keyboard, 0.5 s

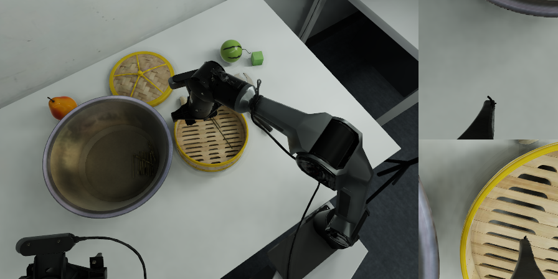R -28 674 316, -13 99 8, 92 9 39, 33. L -261 596 -41, -13 94 33, 99 10 9, 77. Camera 783, 1 94 35, 100 -1 0

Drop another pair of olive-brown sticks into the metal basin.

R> d29 f41 w19 k5 q8 l7
